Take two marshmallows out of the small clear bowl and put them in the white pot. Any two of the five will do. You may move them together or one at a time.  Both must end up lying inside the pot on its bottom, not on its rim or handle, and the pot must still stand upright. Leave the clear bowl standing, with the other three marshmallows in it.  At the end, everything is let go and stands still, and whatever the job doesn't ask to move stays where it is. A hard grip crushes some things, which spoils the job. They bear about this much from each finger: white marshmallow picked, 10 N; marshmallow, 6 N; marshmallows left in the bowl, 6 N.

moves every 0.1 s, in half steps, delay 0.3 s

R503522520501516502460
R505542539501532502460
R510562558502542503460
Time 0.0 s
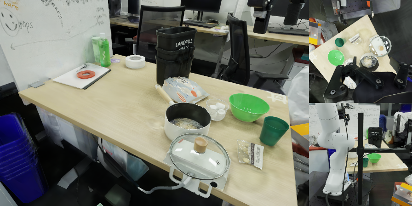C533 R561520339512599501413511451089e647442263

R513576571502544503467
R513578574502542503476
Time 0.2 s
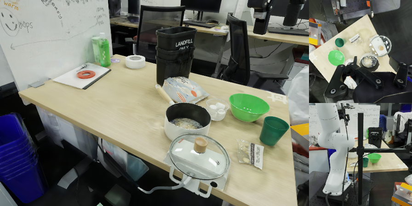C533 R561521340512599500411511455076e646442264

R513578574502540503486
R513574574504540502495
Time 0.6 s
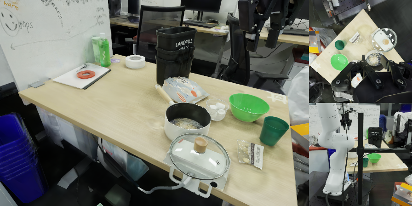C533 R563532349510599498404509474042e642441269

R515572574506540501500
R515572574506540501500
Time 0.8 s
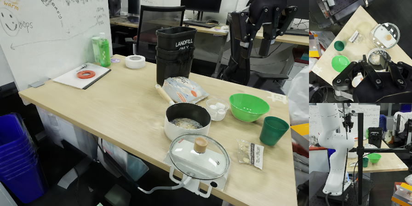C533 R563537354509600497402508484042e640441273

R515572574506540501500
R515574574506540501500
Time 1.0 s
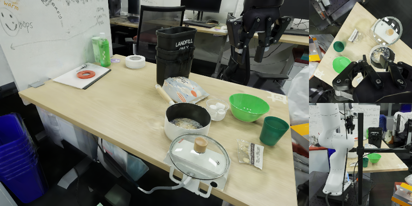C533 R564542359508600497401508493042e638441277

R515572574506538501500
R515572574506538501500
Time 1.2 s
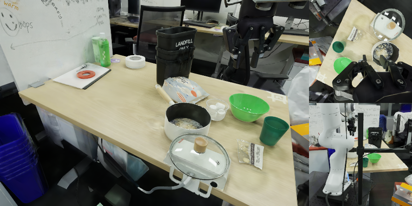C533 R565548364507600497400507503042e635441281

R515572577506540501500
R512570577504540499500
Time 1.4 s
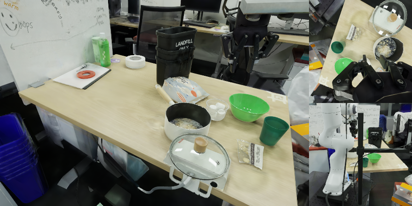C533 R566553368506600497401506512042e633442285

R512570580503540500500
R509570582503540500500
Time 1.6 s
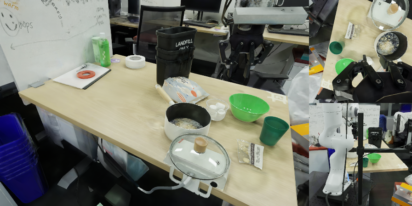C533 R567559373505600497402506521042e632443289

R509570582504538502500
R510572584506538501500
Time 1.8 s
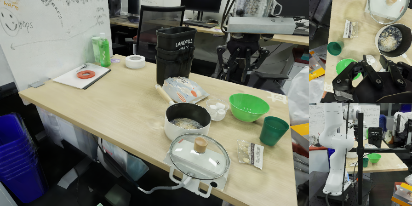C533 R568564377504600497405505531042e630444294

R510574584504538499500
R509570579504538499500
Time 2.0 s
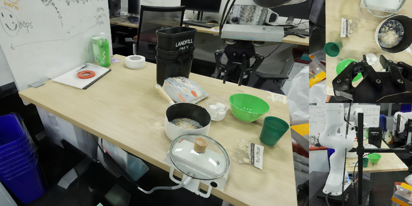C533 R569569382503600497408504539042e628446299

R506550562503528500500
R505544555503528500500
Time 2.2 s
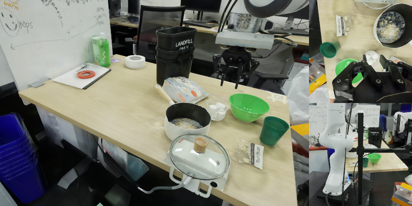C533 R570574387502600497412503548042e626448304

R504536550504528499500
R504532548504528499500
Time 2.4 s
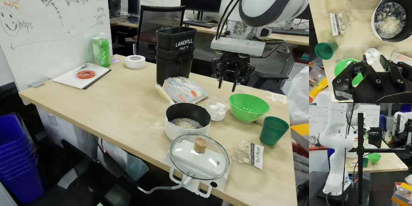C533 R570579392502600497416503555042e624450309

R505528542504524499500
R504524538503520500500
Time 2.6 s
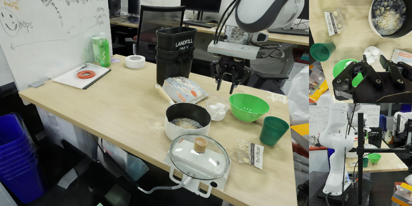C533 R571582395502600497420503560042e623452312

R505520532503520500500
R502516529503522500500
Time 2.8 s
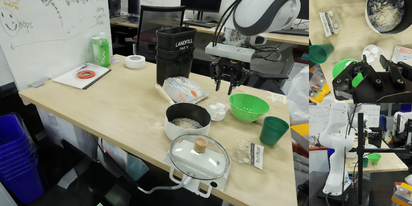C533 R571584397501600498423502564042e622453314

R503516526503524500500
R501516524504524502500
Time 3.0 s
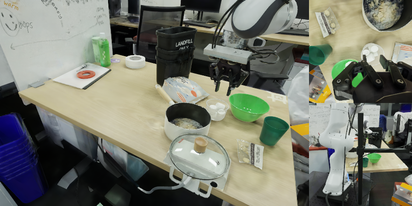C533 R571586399501600498426502567042e622454316

R501516524504524502500
R500512520503520500500
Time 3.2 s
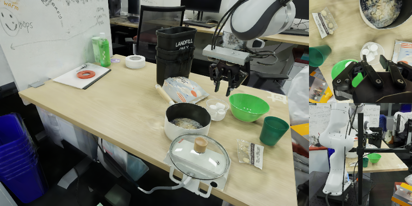C533 R572587400501600498430502571042e621455317

R500508516501514502500
R497504512501510502500
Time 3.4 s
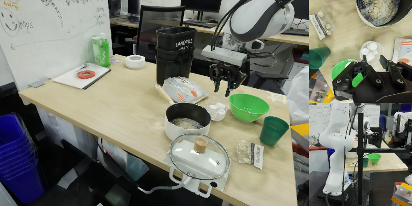C533 R572588401501600499433501574042e621456318

R496502508501506502500
R496500508
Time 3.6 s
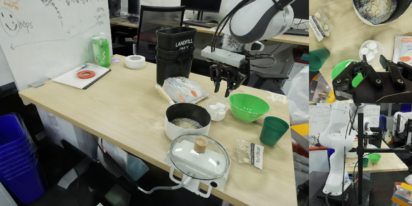C533 R572589402501600499436501577042e621456318

R496500508
R497500505
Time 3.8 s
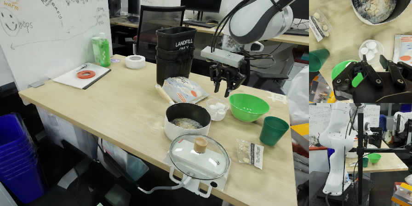C533 R572589402501600499436501577042e621456319

R497500502
hold
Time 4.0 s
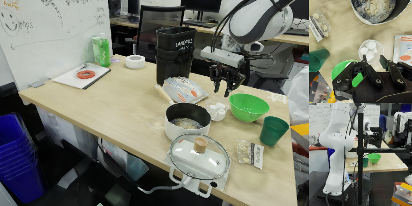C533 R572589403500600499437501578042e621456319

hold
hold
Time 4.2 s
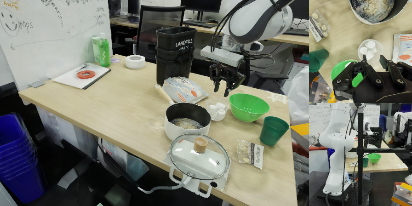C533 R572589403500600500438500578042e621457319

hold
hold
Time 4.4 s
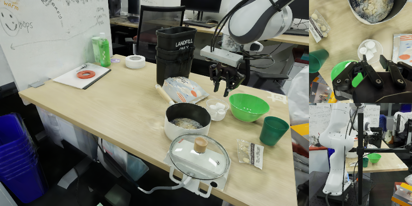C533 R572589403500600500438500578042e620457319

hold
R498516507500506500500
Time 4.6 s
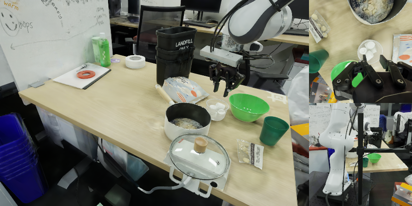C533 R572589403500600500438500578042e620457319

R494532512500512500500
R493554511500510500500
R493572508500506500500
R497576505
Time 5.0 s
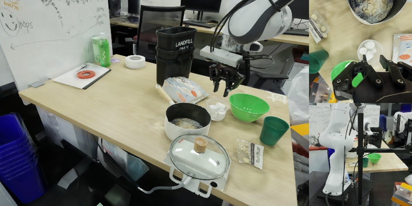C533 R572590404500600500440500580042e620457320

R498570504
R494554502
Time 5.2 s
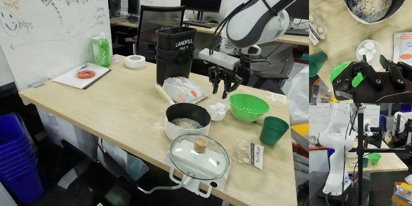C533 R571595404500600500441500581042e619459322

R490542497
R485528491
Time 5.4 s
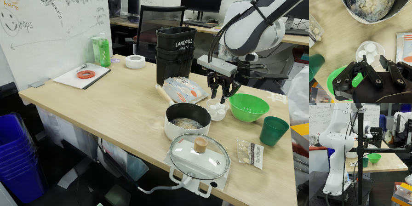C533 R571601404500600500442500581042e617462324

R484522487
R486514486500500500492
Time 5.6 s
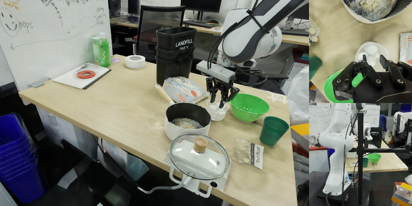C533 R571604404500600500442500581042e616464326

R489510486500500500492
R494504489500500500482
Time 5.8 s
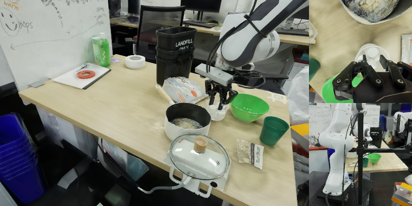C533 R570606403500600500442500581042e615465327

R498502491502500499488
R501500494502500499490
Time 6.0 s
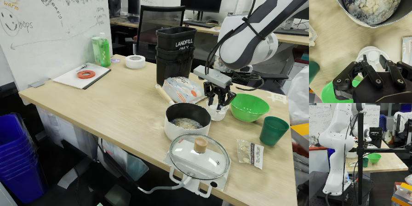C533 R568607402500600499442500581034e614465327

R503500495
R503500495
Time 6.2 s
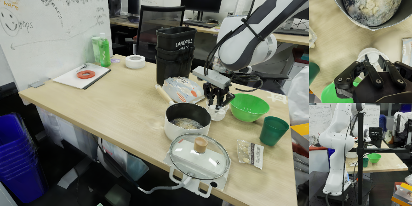C533 R568608402500600500442500581023e614465327

R503500495
R503500495
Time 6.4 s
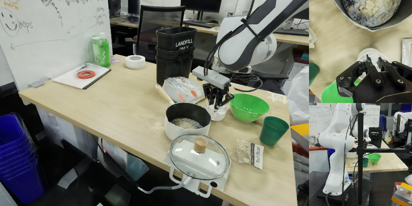C533 R568608402500600500442500582022e614465327

R505500496
R505500496
R505498496
R504484499
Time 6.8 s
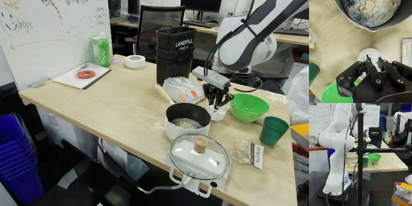C533 R568608402500600500442500582022e614465326

R506468501
R507438502
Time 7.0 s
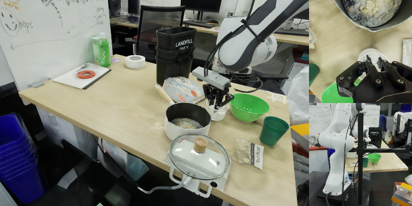C533 R568608401500600500442500582022e614465326

R511414501
R517380499
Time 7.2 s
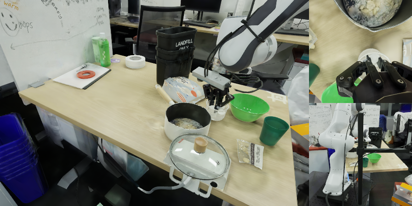C533 R568608402500600500442500582022e614465326

R522354495
R521384491495500497500
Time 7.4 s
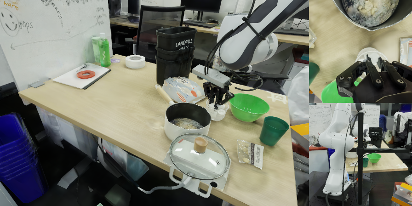C533 R567604403499600502442498582022e615463325

R517422486493498498500
R513464484493498498500
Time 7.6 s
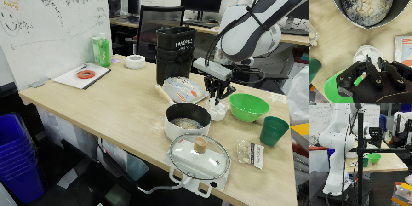C533 R568595404499600502443498582022e617460321

R513492484493498498500
R510500487493498498500
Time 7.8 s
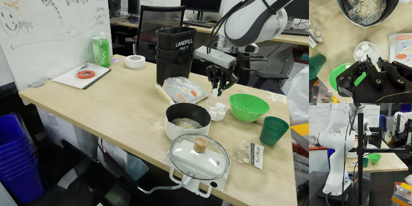C533 R568587404499600503443497582022e619457318

R510498490494498499500
R506494495
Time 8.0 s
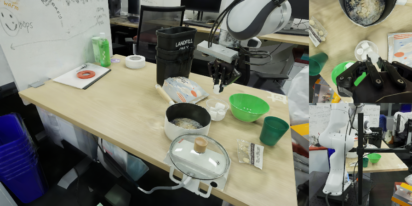C533 R569586404500600502443498582022e620456317

R503494498
R502492499
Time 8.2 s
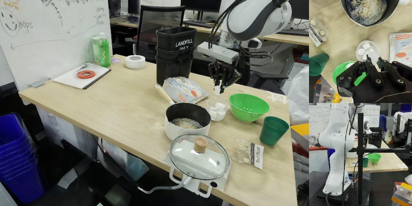C533 R570586403500600501443499582022e620456317

R497492500
R494494499
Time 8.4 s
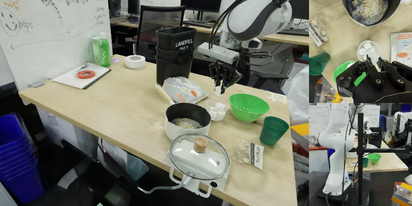C533 R570587403501600501443500582022e620456317

R493496498
R493500498
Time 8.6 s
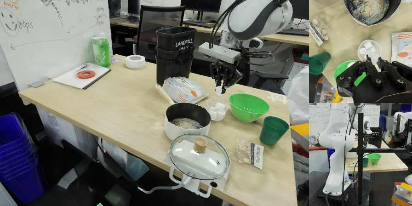C533 R571586403501600500442500582022e620455317

R494502499
hold
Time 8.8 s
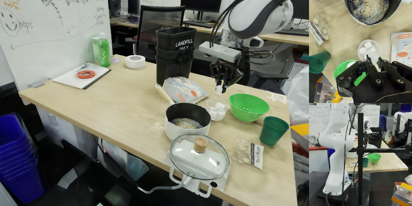C533 R571585403500600500442500582022e620455316

hold
hold
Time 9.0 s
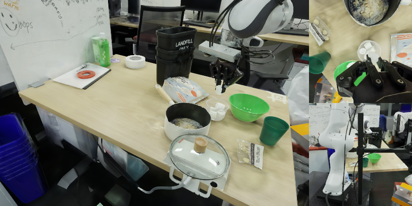C533 R570585402500600500442500582022e620455316

hold
hold
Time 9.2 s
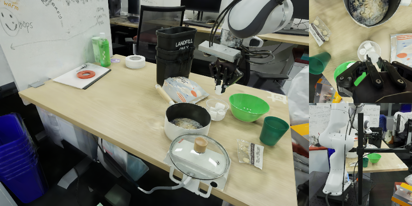C533 R570585402500600500442500582022e620455316

R479502486
R456502471
R436502454
R423502444
R423502441
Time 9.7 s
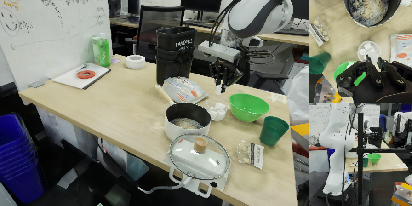C533 R568585401500600500441500581022e620455316

R423502441
R426502441500506497500
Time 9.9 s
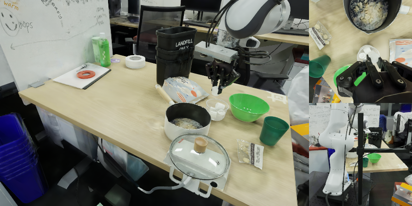C533 R563585398499600499440500580022e619455315

R427502443502506496500
R451502460502506496500
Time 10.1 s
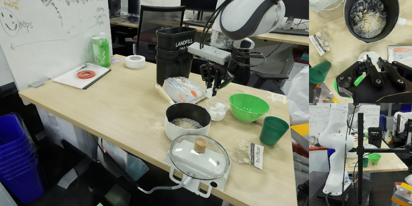C533 R556585393499600499440500580022e617455314

R447502462502506496500
R443502461502506496500
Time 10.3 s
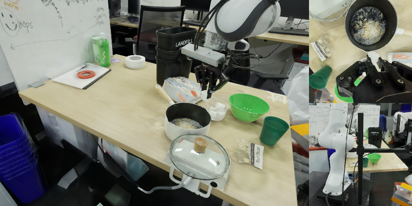C533 R551585389499600499440500580022e615455313

R431502455502506496500
R446504467505504496500
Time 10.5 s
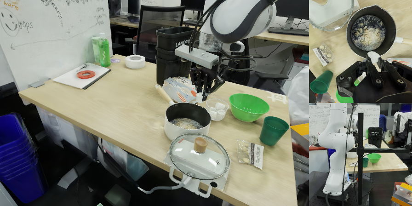C533 R547585385499600498440500580022e614455312

R446528471505504496500
R453552476503504495500
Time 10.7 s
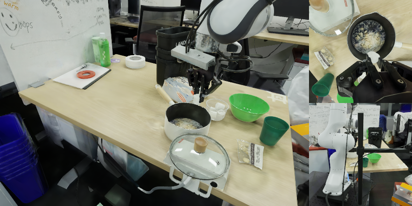C533 R542585382498600498441501580022e613455311

R454568480505506496500
R461588493505504496500
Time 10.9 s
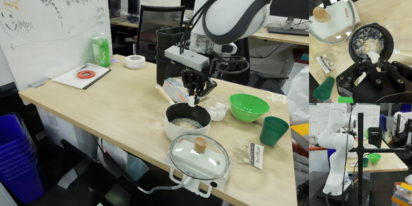C533 R538585378498600498440501580022e612455311

R470598504509504498500
R480596513509504498500
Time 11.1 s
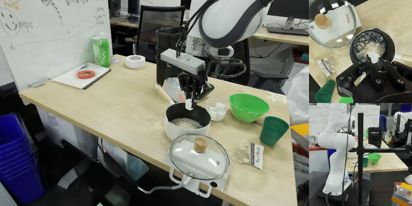C533 R536588375499600496441503580022e609457311

R486578518509504498500
R488564520510504500500
